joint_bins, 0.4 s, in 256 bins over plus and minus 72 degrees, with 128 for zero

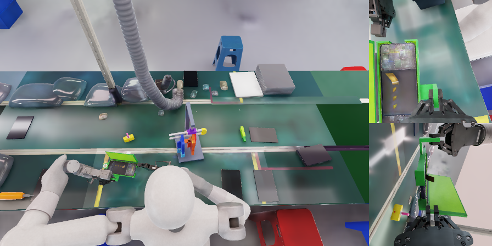R joints 20 19 -56 -111 -68 -12 19, 325 207 169, 31 94 -11, -11 15 98, 6. L joints -18 113 39 -106 -43 -26 -69, 252 355 153, 0 -55 -84, -97 20 -13, 8. Camera -97 -16 1244, 55 -3 -84, -4 -100 2

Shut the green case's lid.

138 124 134 136 137 122 132 0 128 128 128 128 128 128 128 0
